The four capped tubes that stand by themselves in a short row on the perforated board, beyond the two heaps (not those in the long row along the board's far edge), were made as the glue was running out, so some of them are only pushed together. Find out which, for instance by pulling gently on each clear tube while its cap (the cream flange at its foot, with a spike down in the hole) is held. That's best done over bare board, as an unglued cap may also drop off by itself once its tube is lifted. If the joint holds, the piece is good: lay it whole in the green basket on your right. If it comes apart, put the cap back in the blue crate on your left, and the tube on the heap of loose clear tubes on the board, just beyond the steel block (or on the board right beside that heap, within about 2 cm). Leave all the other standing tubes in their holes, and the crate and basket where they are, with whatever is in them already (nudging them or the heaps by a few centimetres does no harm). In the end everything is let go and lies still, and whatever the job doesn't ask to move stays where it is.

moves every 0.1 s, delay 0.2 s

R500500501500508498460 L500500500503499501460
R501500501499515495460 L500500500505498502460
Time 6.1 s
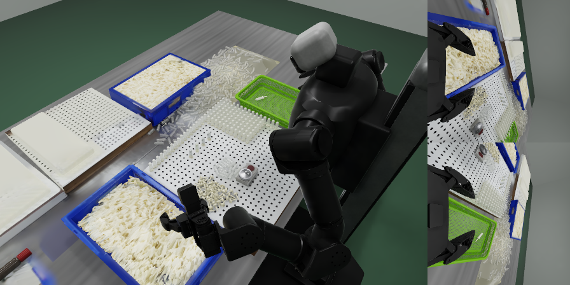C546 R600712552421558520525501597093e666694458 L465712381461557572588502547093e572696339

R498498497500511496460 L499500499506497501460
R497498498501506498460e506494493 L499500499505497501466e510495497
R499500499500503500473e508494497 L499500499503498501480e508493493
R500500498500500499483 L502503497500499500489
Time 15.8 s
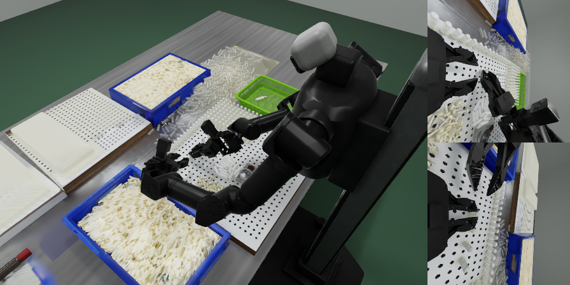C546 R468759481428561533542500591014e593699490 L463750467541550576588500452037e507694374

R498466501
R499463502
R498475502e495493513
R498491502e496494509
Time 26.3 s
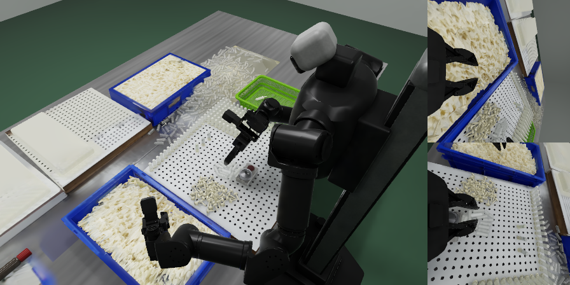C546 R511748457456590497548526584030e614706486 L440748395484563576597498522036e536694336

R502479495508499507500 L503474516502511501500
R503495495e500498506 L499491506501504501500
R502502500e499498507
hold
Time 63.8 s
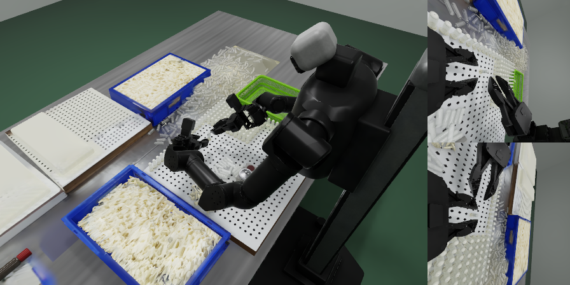C546 R496746507429562533542500591030e624701500 L485750497541550576588500452035e511697382

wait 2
R496508503e499502496
R488526507e493506487
R485542508e489509479
R491540503e491507481
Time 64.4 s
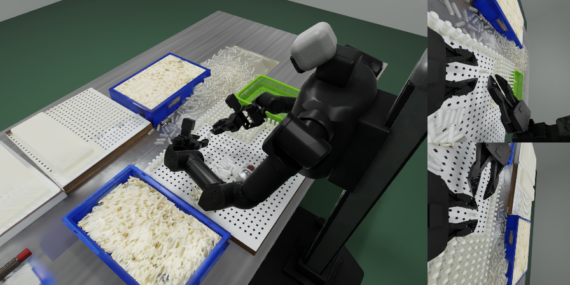C546 R494748509428561533542500591030e623702499 L485750497541550576588500452035e511697382

R498522500e496504490
R500506500
hold
hold
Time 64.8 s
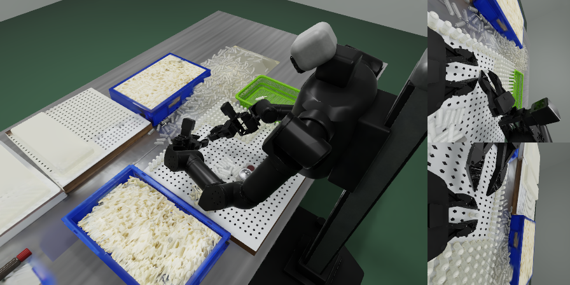C546 R490759510429562533542500591030e620704493 L485750497541550576588500452035e511697382

hold
R501501499500500500477
R500500500500500500477
R500500500500500500483
R500500500500500500494
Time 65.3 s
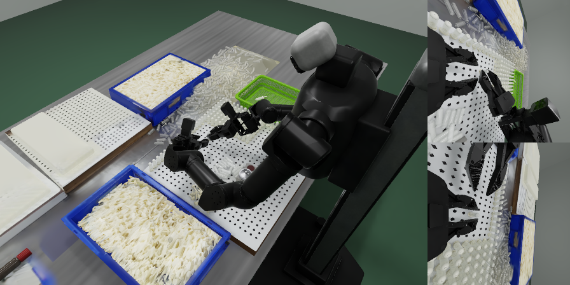C546 R490759510429562533542500591019e620704493 L485750497541550576588500452035e511697382

R500500500500500500494
R500500500500500500494
R500489500
R500478500
R498465500
R498461501
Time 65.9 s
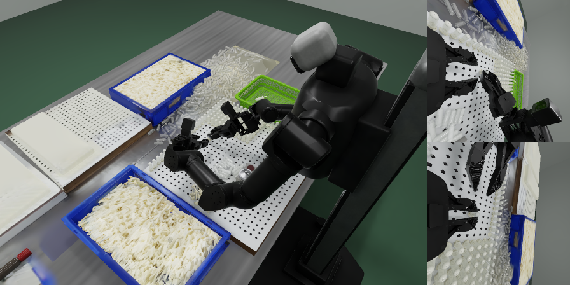C546 R491757510429563533542500591014e620704493 L485750497541550576588500452035e511697382

R497473502
R498488503e500497507
R500498501e501498505
hold
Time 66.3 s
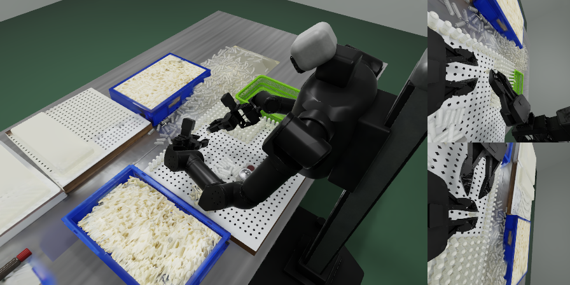C546 R490746510429562533542500591014e619703495 L485750497541550576588500452035e511697382

hold
hold
L501503504e500500505
L505511516e501499516
L510518529e502498529
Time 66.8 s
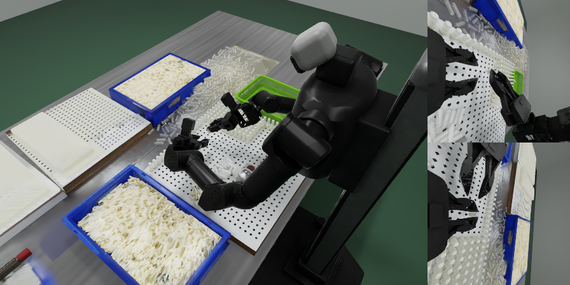C546 R490746510429562533542500591014e619703496 L485750497541550576588500452035e512697383

L517520536e504496536
L519518534e504495534
L514512523e503496524
L506506509e501497511
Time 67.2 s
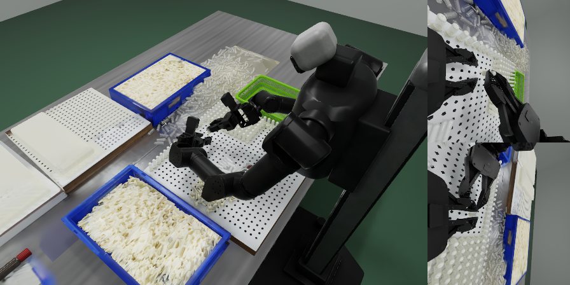C546 R490746510429562533542500591014e619703496 L491758510541550576588500453035e513696393

L500501502
hold
hold
hold
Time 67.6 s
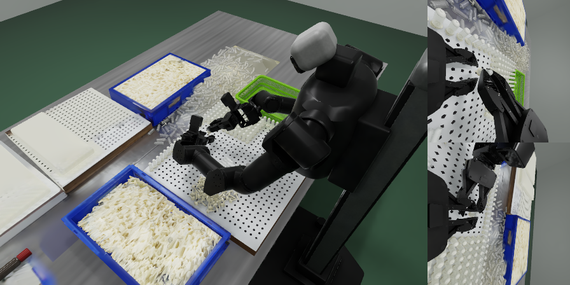C546 R490746510429562533542500591014e619703496 L493759512542550576588500452035e514696397

L499500500500500500465
L499500499500500500465
L500500499500500500474
L500500500500500500493
hold
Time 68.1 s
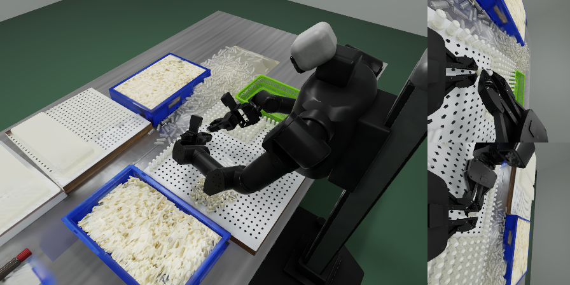C546 R490746510429562533542500591014e619703496 L492759512541550576588500452004e514695397

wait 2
R501499500
R501497500
R500497500
R499496500
R499495499 Le493496497
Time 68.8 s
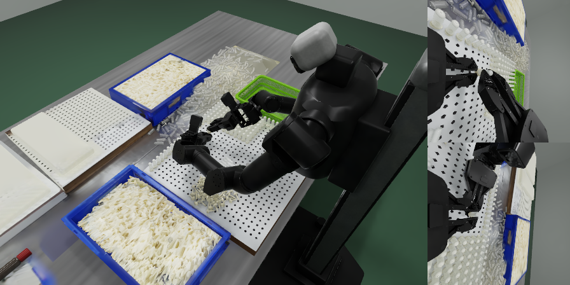C546 R490746510429562533542499591014e619703496 L493759512542550576588500452004e513695397

R499494500 Le492496496
R499496500e501498505 L500501498
R499498500e501498505
hold
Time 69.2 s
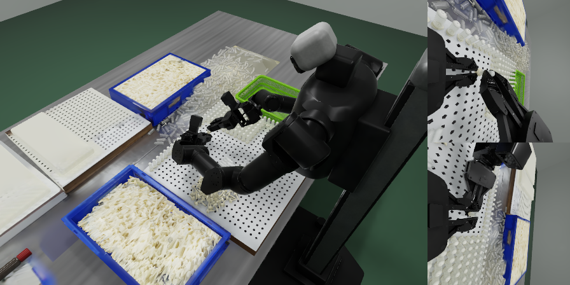C546 R490744510429562533542500591014e619703496 L492759512541550576588500452004e512695396

hold
hold
hold
R500489501 L496493494
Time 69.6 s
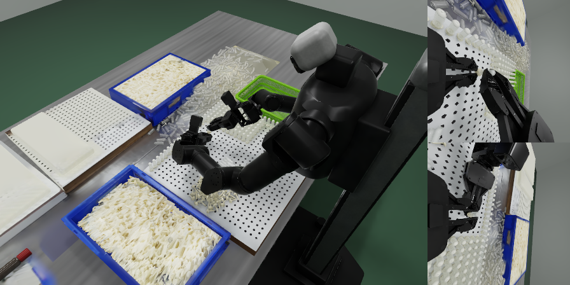C546 R490744510429562533542500591014e619702498 L493759512542550576588500452004e512695396

R500478501 L493487488
R498467501495500498490 L489481480
R498467500491500494490 L488477476
R495474504494501498490 L491484484
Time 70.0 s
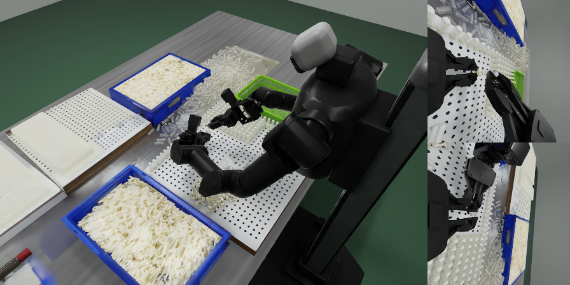C546 R491740509430564532542500591014e618702498 L491755509542550576588500452004e511695392

R495487504e494497505 L497495494
Re501498505 L502501499
L502501499
hold
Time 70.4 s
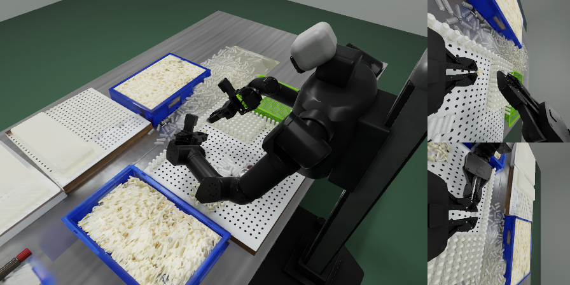C546 R490733510433569528542505590014e612701499 L488750504541550576588500452004e509695386

hold
hold
hold
hold
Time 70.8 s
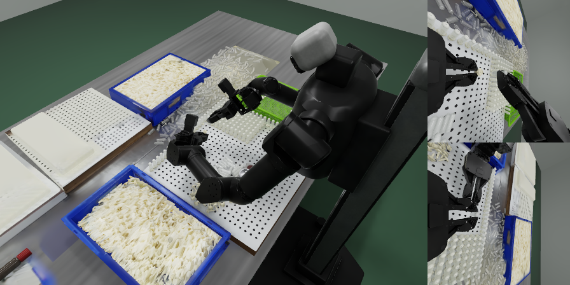C546 R490733510433569528542505590014e612701499 L488750504541550576588500452004e509695386

R501505494498500498490e499500499
R507518478494499495490e497503493
R514532456488498490490e496506485
R523543436483497486490e495508478
R527543425481496484490e494508475
R530538422481495483490e494508474
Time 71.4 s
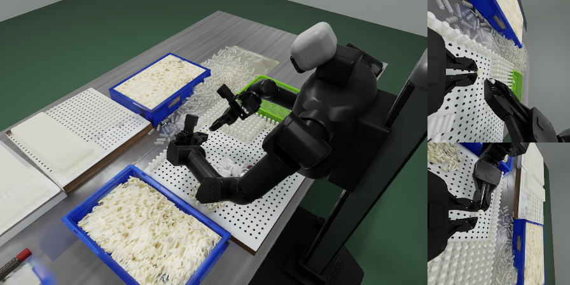C546 R494741498440578518542512590014e611702496 L488751504541550576588500452003e509695386

R529528428483495485490e494506475
R525518442486495488490e497505480
R516510463491496493490e498503487
R506504485497499497490e500501494
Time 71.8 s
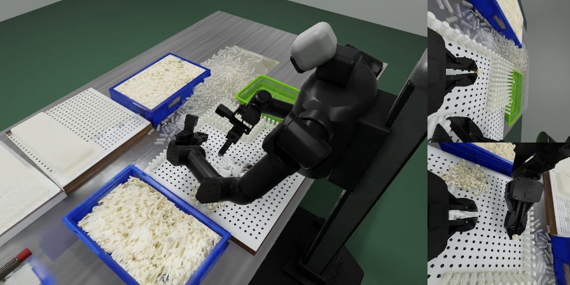C546 R506755466459591491540527588014e608705486 L488751504541550576588500452003e509695386

R502501496
R501500498
hold
hold
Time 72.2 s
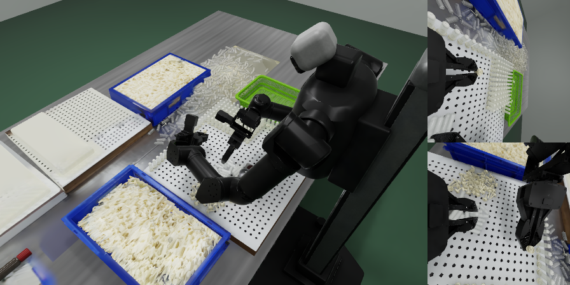C546 R508756463462592488540528587014e608705484 L488751504541550576588500452003e510695386

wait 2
L500499500e501500500
L499497497501499498498e504503497
L498494494503497497498e509507493
L496493488504495495498e514510488
L493491481505493494498e519513483
L487491473506490493498e524514479
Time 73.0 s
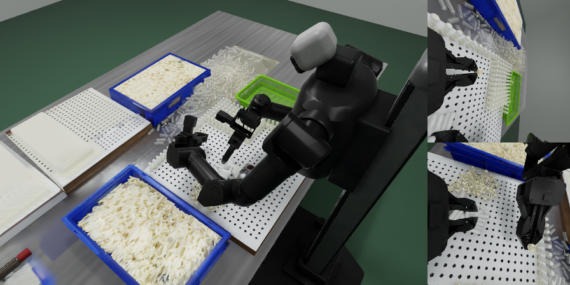C546 R508756463462592488540528587014e608705484 L488749502541547578589498454003e512697384

L482493464506488493498e528514475
L477496452504486494498e531514472
L473498439503485495498e535512469
L470500427501484496498e538509467
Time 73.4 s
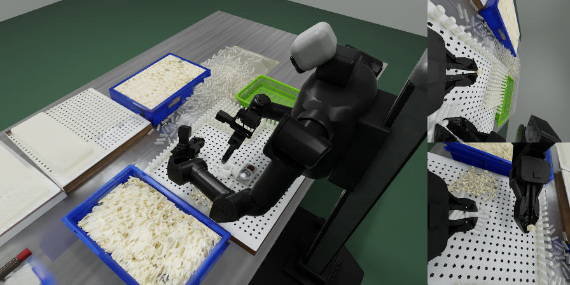C546 R508756463462592488540528587014e608705484 L482746490534537586594493466003e521702375

L469504415499482498498e540506465
L471505405497482499498e542502463
L477507395494482500498e542498462
L481504390491482501498e542493463
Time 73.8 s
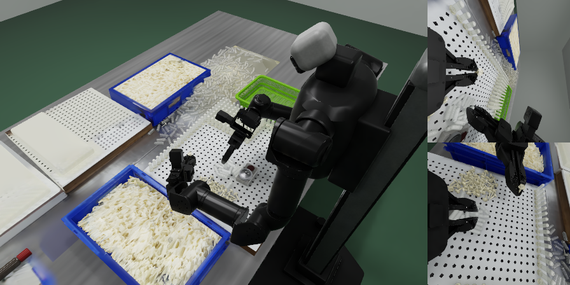C546 R508756463462592488540528587014e608705484 L471746460516535592599488487003e536705362

L488501389489484502498e541490464
L494496392488485503498e538487467
L500493399487487503498e536484470
L504490409487489503498e532483474
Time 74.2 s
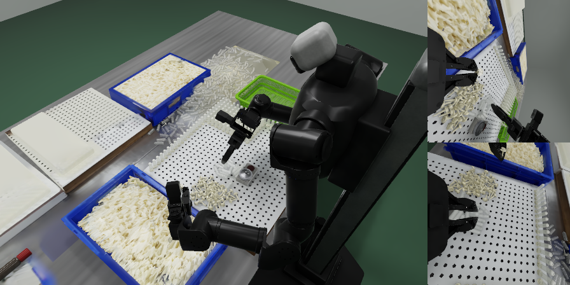C546 R508756463462592488540528587014e608705484 L464747418495546588599490511003e551703347

L505488421488491503498e526484479
L507488436489493502498e521486483
L506490453492495501498e515489488
L504493473495497501498e509493493
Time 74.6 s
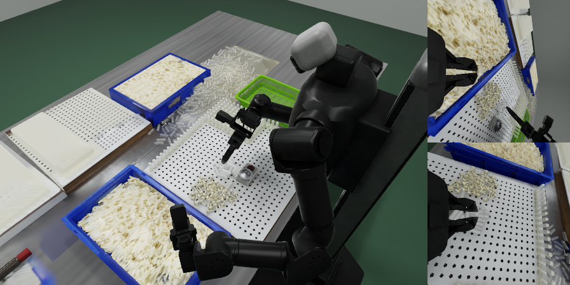C546 R508756463462592488540528587014e608705484 L465742381480561576596498527003e564696337

L501498489e504497497
L500500497
hold
hold
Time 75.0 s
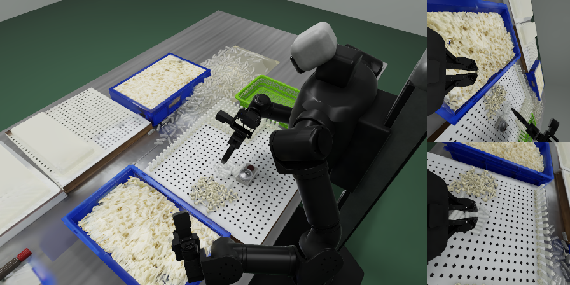C546 R508756463462592488540528587014e608705484 L466740374477564573596500529003e566694334

hold
L498509497e497499497
L493528493e490496491
L492544489e484494487
L496540488e485494489
L500521493e492497495
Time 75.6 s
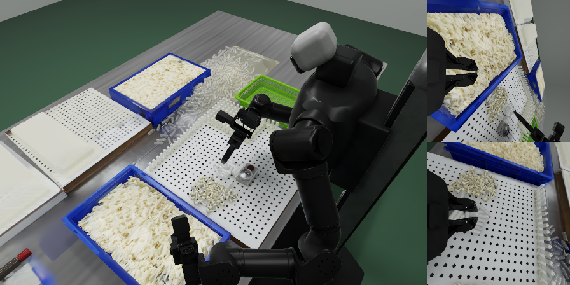C546 R508756463462592488540528587014e608705484 L463749372476564573595501530003e564693332

L501505499
hold
hold
hold
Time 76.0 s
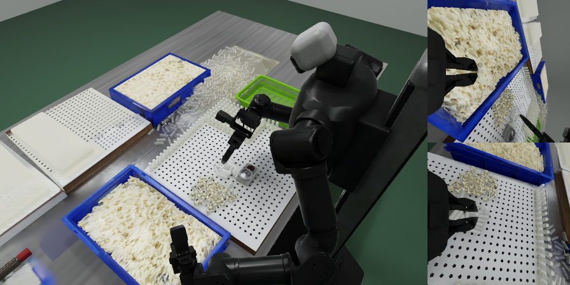C546 R508756463462592488540528587014e608705484 L463754370477565573595500530003e562692330

R500500500500500500517 L501500501500501500529
R500499500500500500517 L501500501500501500529
R500499500500500500515e502496516 L500499500500500500524
R499498500500500500507e502495521 L500499500500500500510
R500492502 L504493504
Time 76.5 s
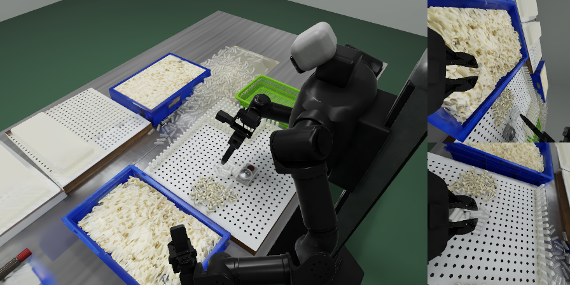C546 R508756462462591487541529587028e608705485 L463754370477565573596500529029e562691330

R500485500 L507487509e509493493
R507473514506499506500e514495524 L512475516497508500500e504486485
R514463528512499511500e529493534 L516469520493516501500
R521459535516498513500 L516462524492519502500
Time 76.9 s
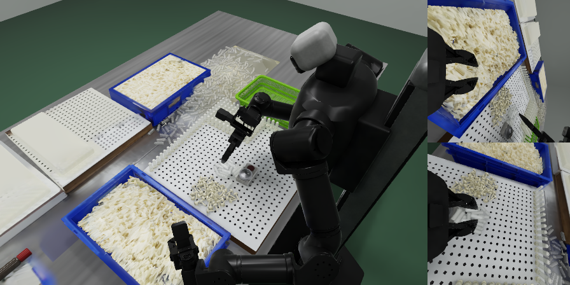C546 R509752463461591489539527588030e609704490 L465750373479565573596500528032e563690328

R522458532516498513500 L517463523492519501500
R523458534515499512500 L516462523492520502500
R522457534515499512500 L516462523492519502500
R514475520509499507500 L509477513495511502500
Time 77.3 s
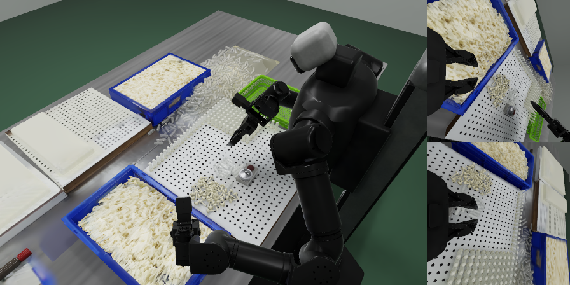C546 R517733479443582510533512594030e623701501 L473734383499573568600502499032e559683321

R506492504502499502500e510493511 L502492504498504502500
R501501498e503496507
R500500498
R501500498
